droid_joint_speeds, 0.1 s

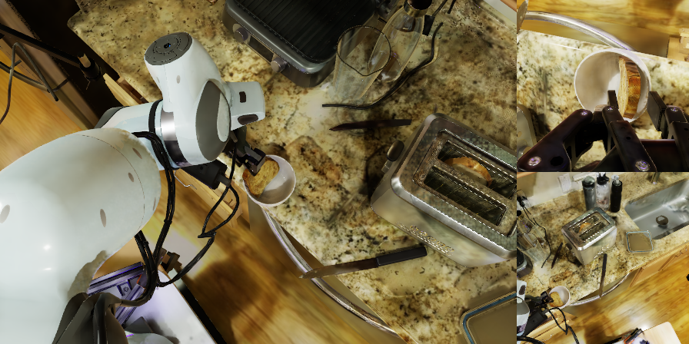R joints 2 -2 31 -145 -28 136 39, 387 181 119, 10 -34 -94, -24 91 -35, 34. Camera 238 -47 1018, 17 22 -96, 79 -61 0

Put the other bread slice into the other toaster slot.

[-0.04, 0.17, -0.04, 0.01, -0.19, 0.07, 0.11, 0.62]
